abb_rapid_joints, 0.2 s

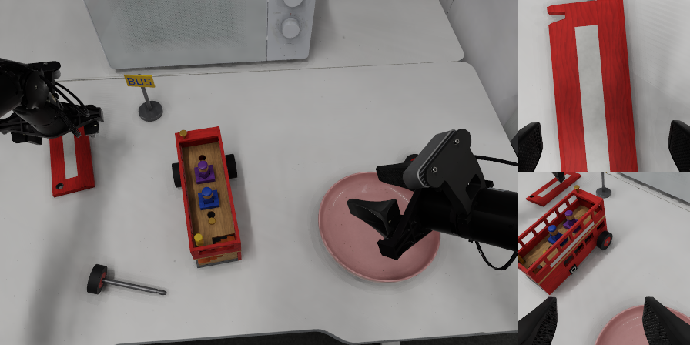R joints -20 59 -32 65 57 -95, 256 -217 228, 57 60 -56, 70 -72 -6, 61. L joints -9 128 -95 12 44 -21, 506 271 66, 31 11 -94, 15 -99 -6, 89. Camera 0 -54 693, 53 -4 -85, -7 -100 0
T_ROB_R: MoveAbsJ [-19.6,59.1,-31.9,64.5,57.1,-94.7], vmax, fine, tool0;
T_ROB_R: g_MoveTo 60.9;
T_ROB_L: MoveAbsJ [-9.5,128.2,-95.3,11.5,44.4,-21.4], vmax, fine, tool0;
T_ROB_L: g_MoveTo 89.0;

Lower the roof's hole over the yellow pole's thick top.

T_ROB_R: g_MoveTo 60.5;
T_ROB_L: MoveAbsJ [-7.3,131.2,-100.5,8.1,48.3,-19.7], vmax, fine, tool0;
T_ROB_L: g_MoveTo 90.4;
